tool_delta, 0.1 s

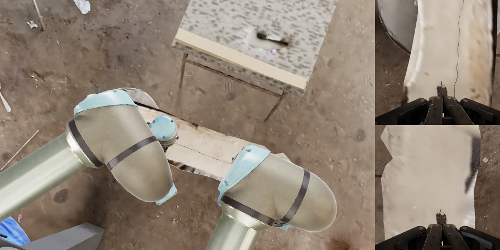R 185 1492 76, 0 100 0, -35 0 -94, 0. L -73 1496 172, 0 100 0, 34 0 94, 1. Camera 1922, 0 99 15, 100 0 0

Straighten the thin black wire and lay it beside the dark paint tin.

R515501501500500500499 L485502499500500500499
